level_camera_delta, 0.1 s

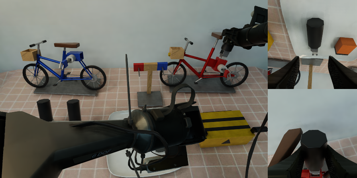R 357 341 579, -5 61 79, 96 24 -12, 36. L 70 436 264, -1 87 50, -99 6 -13, 51. Camera 541, -2 72 70, 100 2 0

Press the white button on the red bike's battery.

R506487503501501499464 L500500500500500500501
